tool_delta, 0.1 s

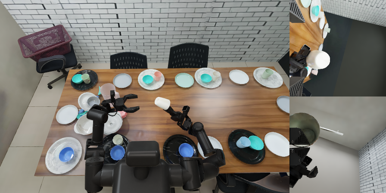R 124 975 556, -72 -62 30, -53 78 32, 6. L -40 929 563, 99 1 15, 15 -26 -95, 108. Camera 1273, -1 84 55, 100 1 0

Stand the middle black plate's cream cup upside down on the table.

R500500500500500500494 L506517547491493503500
